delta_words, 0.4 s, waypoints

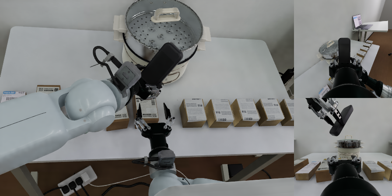R 142 780 482, -11 10 99, 99 -1 11, 82. L 114 624 481, 51 53 68, 73 15 -67, 62. Camera 915, 13 83 54, 99 -16 0

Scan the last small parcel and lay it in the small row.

R right 49 up 65 away 6 tipaway 0 open 1 L left 55 down 60 near 26 tipnear 7 cw 9 tipleft 9 close 41
